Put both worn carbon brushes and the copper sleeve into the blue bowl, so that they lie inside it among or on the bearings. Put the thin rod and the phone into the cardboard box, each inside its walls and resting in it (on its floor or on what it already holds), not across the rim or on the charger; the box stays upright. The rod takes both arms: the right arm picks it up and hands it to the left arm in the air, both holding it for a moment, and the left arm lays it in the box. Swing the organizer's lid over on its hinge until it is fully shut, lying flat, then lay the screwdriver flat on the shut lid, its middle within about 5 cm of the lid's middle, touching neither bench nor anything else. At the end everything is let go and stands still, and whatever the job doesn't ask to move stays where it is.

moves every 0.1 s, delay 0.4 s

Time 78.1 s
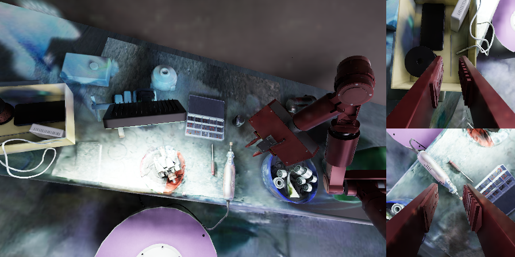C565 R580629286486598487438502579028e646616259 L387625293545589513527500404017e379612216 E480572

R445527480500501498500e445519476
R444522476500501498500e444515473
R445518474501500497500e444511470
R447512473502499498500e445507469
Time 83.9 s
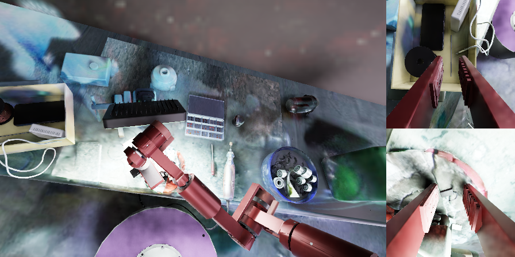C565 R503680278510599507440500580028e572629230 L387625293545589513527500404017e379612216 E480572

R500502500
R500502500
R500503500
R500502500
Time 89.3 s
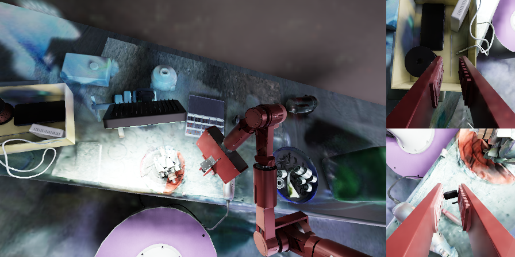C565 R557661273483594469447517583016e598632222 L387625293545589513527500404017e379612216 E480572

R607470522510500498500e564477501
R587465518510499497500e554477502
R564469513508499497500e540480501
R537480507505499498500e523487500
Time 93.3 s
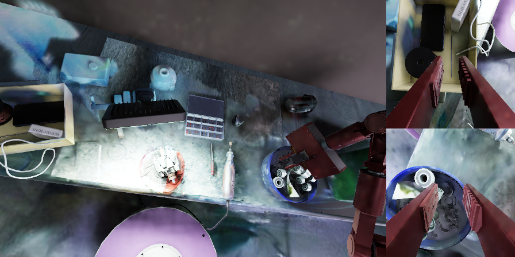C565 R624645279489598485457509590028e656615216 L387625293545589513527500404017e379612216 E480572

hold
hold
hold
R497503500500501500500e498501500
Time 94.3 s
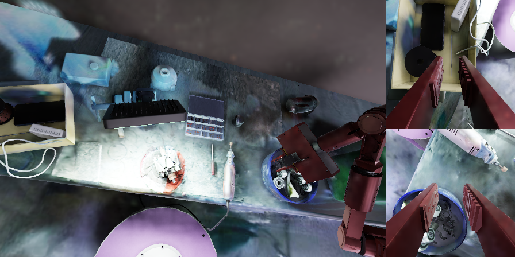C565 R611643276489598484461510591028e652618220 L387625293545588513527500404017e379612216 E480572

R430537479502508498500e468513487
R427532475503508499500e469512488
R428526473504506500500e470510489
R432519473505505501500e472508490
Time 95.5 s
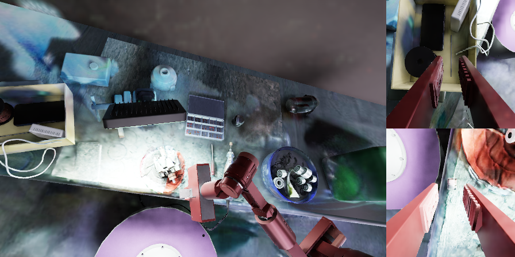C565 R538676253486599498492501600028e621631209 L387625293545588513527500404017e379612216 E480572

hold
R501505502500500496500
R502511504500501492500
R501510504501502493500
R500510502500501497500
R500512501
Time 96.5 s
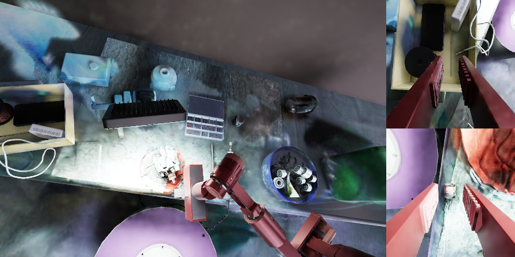C565 R538681254494600499494501600028e616632211 L387625293545588513527500404017e379612216 E480572

R500500500500500500480
R500500500500500500495
hold
hold
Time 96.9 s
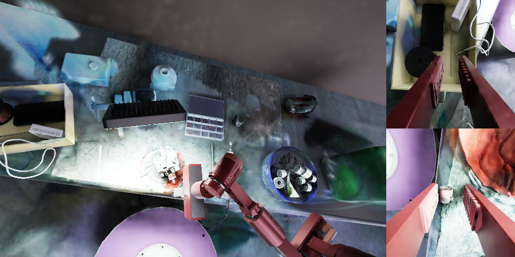C565 R538683255494600499494500600020e617632211 L387625293545588513527500404017e379612216 E480572

R500488500
R500475500
R518471506497506499490
R536471512492512498490
R542472514491514498490
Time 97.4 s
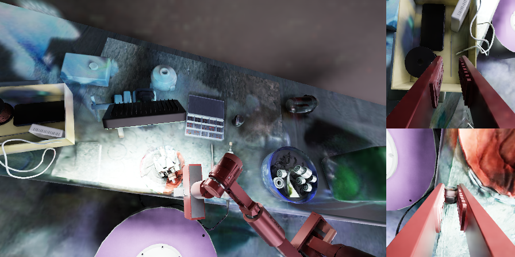C565 R538682254495600499494501600013e617632211 L387625293545588513527500404017e379612216 E480572

R542472513492515499490
R542472513493516500490
R541472513494516501490
R523484508497509500490
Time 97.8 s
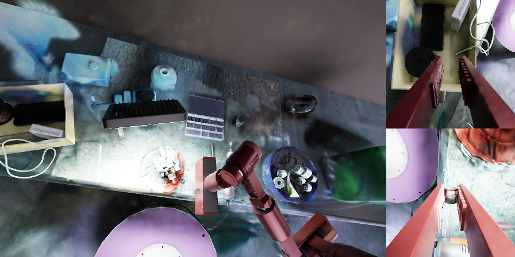C565 R548670257496600491506509599013e616632213 L387625293545588513527500404017e379612216 E480572

R505496502
hold
hold
hold
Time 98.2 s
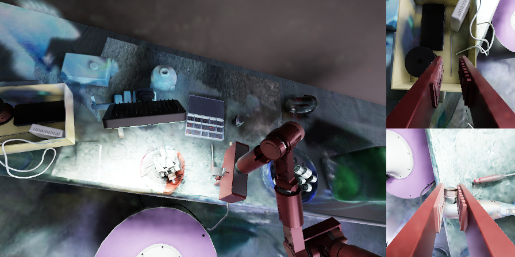C565 R565658263493598483527518595013e617632216 L387625293545588513527500404017e379612216 E480572

R503501502e502500499
R510502509500502500490e503499500
R519502517500504501490e505499501
R529503523499506501490e507498502
R539503527499508500490e508498503
R548503530500509501490e510497503
R556502531500510501490e512497503
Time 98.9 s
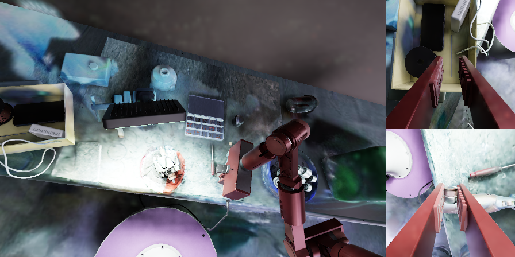C565 R568658266493598483530518594013e618631217 L387625293545588513527500404017e379612216 E480572

R562500530500511501490e513496505
R567498527501511502490e514496504
R570496523502511503490e515495503
R571494518503511503490e515495503
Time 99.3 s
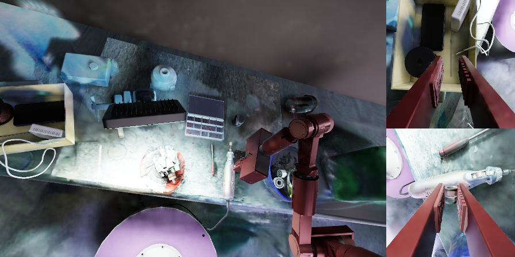C565 R586659278489598484541519589013e622630218 L387625293545588513527500404017e379612216 E480572

R570492513504511502490e515494503
R566491509504510502490e515494503
R560491505504509502490e515494503
R552491502505508502490e513495502
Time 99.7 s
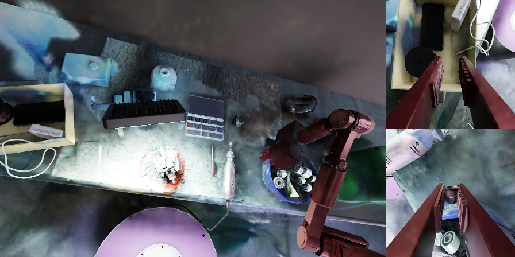C565 R616658289484598488554519582013e628628220 L387625293545588513527500404017e379612216 E480572

R542491500504506502490e510496501
R531493499503505501490e508497502
R518496499502503501490e504498500
R506499499e502499500
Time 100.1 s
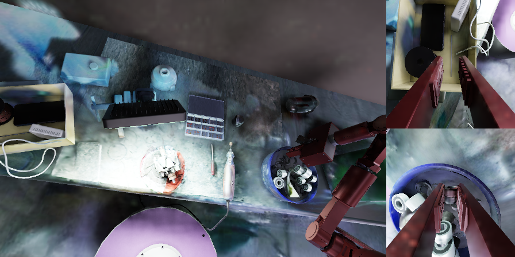C565 R643655292479598497564516575013e634626221 L387625293545588513527500404017e379612216 E480572

hold
hold
hold
hold
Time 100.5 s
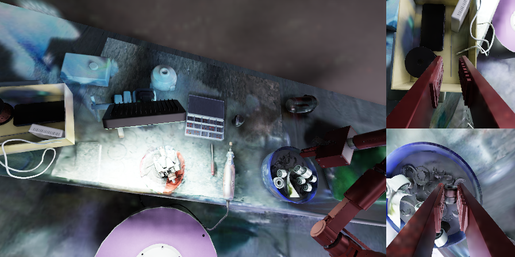C565 R654652292477597502568515572013e637625221 L387625293545588513527500404017e379612216 E480572

R496504501
R492508502
R490510502
R490510501e505497487
R491510501e508496485
R494508500
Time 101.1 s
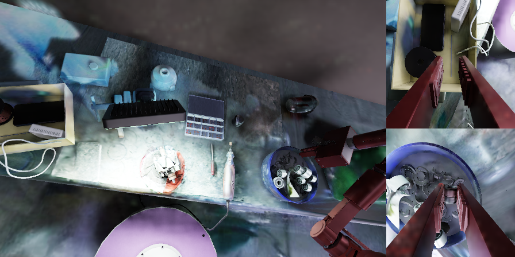C565 R653653292477597502568514572013e637625221 L387625293545588513527500404017e379612216 E480572

R493508501
R491510502
R490510501e502498491
R490510501e504497490
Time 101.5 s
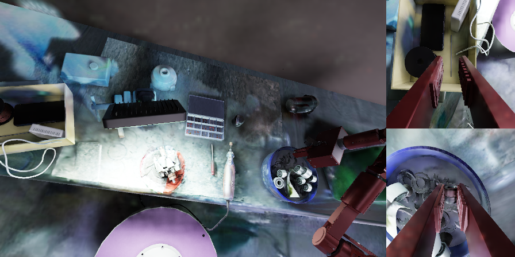C565 R650657293477597502568514572013e637625217 L387625293545588513527500404017e379612216 E480572

R491510501
R492508501
R496509500
R499511500
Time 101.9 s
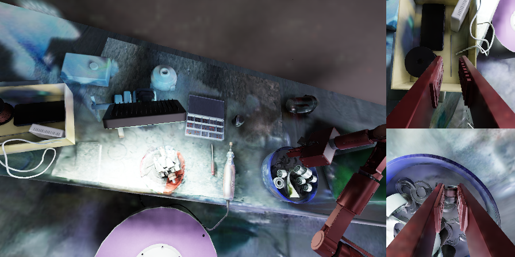C565 R646661294477597502568515572013e636625215 L387625293545588513527500404017e379612216 E480572

R500506500500500500514e504498495
R500501500500500500511e506497496
hold
hold
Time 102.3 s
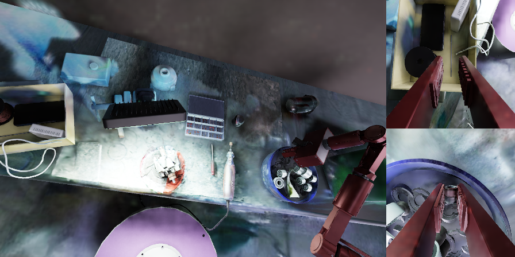C565 R643665294477597502568514572013e635625213 L387625293545588513527500404017e379612216 E480572

hold
hold
R500483500
R500465500
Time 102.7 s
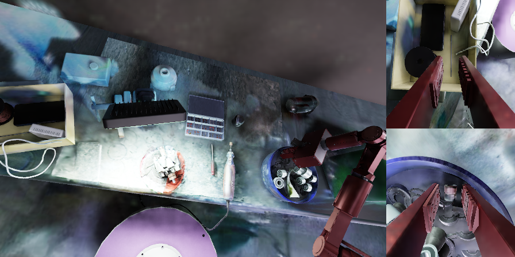C565 R643667294477597502568514572024e636625212 L387625293545588513527500404017e379612216 E480572

R487465515501503506540
R473470529501506513540
R483483520501504509534e504500521
R496495506501501502516e509497501
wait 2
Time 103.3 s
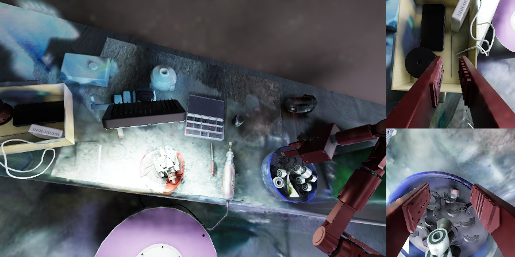C565 R639655297471596503570519569055e638625218 L387625293545588513527500404017e379612216 E480572

hold
R499502503500501501500e500500502
R494505511499504505500e496502508
R488510521498509509500e491503515
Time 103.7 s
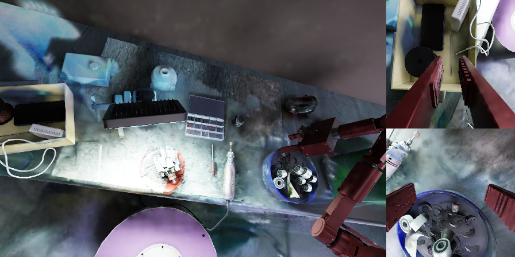C565 R636651301466594505570522568080e638625224 L387625293545588513527500404017e379612216 E480572

R481514532497513513500e487504521
R474516540495515517500e484504527
R467516545494516519500e481504532
R461515549493517521500e478502534
R455513551491517522500e478500536
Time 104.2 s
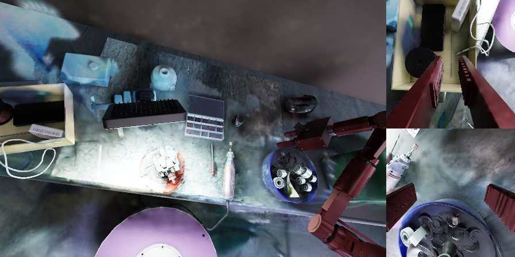C565 R633655307458591506574531559080e636626228 L387625293545588513527500404017e379612216 E480572

R451510550489515522500e478498537
R449506547488513521500e479496537
R449503543487511519500e480494534
R452500537488509517500e482493529
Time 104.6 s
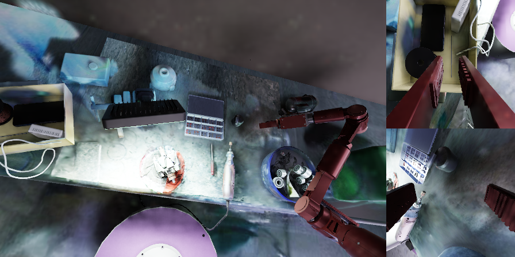C565 R618663327435575511574558535080e628627241 L387625293545588513527500404017e379612216 E480572

R459497530490507514500e485494524
R469497522492505510500e489495517
R482498513496502505500e494497510
R493499505e497499504
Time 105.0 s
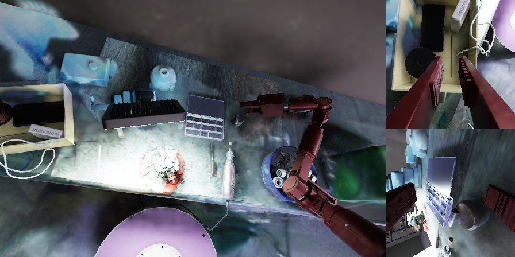C565 R596666347418555513556582507080e619625255 L387625293545588513527500404017e379612216 E480572

hold
hold
hold
hold
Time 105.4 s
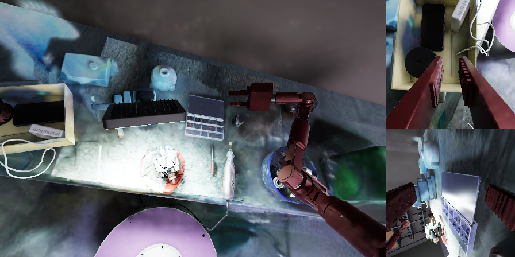C565 R585665355412546513546589496080e615623262 L387625293545588513527500404017e379612216 E480572

R499506500
R496511500
R495513500
R496513500
R498508500
R494505500
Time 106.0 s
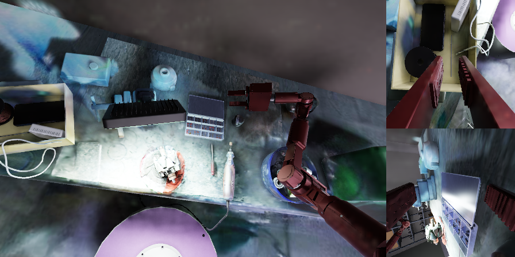C565 R584666355412546514546589496080e615623262 L387625293545588513527500404017e379612216 E480572

R489505501e501502495
R490504501e503502495
R490502500
R488500500
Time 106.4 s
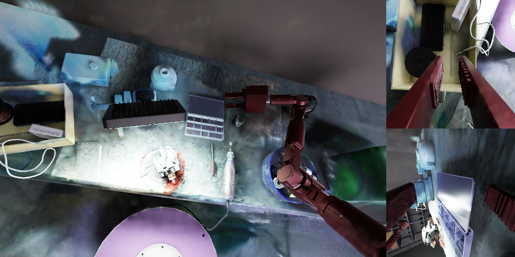C565 R583670355412546514546589496080e614623262 L387625293545588513527500404017e379612216 E480572

R490499500
R497490497507497500483
R501482494514493500483
R502486492516492499488
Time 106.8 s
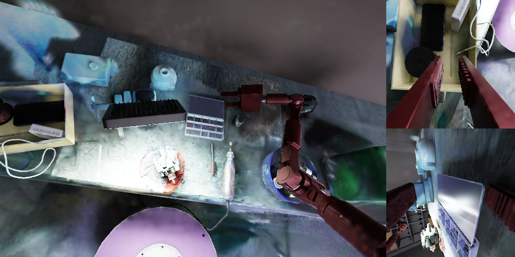C565 R578671356412546514546589497080e614624261 L387625293545588513527500404017e379612216 E480572

R502492491516492498492e509504488
R502494491516492498491e511504487
R502494491516492498492
R502494491516493497490
